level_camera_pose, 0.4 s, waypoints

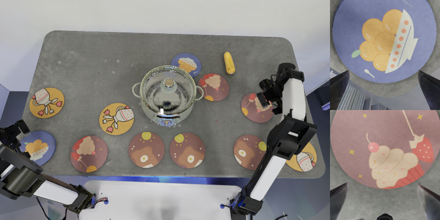R 516 888 424, 17 98 6, -29 0 96, 88. L -551 884 189, -3 100 -3, 65 0 -76, 88. Camera 944, 3 92 39, 100 -3 0
R629722356517598506471500596088 L362721297497600497565500424088

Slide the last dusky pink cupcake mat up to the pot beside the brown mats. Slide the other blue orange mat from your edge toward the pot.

R636725359517598505470500595088 L356724292497600497565500424088
